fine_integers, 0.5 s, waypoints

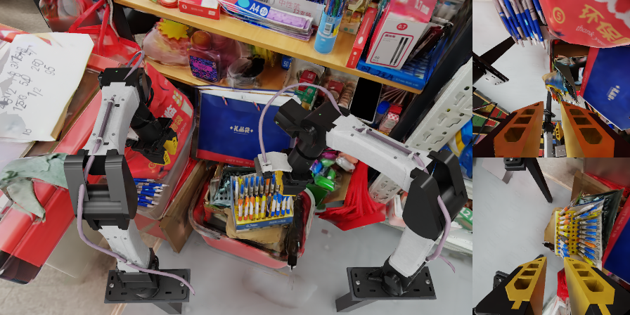R 213 -32 144, -24 34 -91, 97 18 -19, 24. L 286 255 176, -18 -32 -93, 92 -38 -4, 22. Camera -158 87 959, 49 0 -87, -1 -100 0
21273,-3236,14366,-17767,-20643,-1390,2368,28620,25464,17566,24315,16355,-4929,2205

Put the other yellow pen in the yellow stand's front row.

20667,-3981,15055,-17764,-20610,-1319,2371,28846,26101,17501,24464,16454,-4576,2238
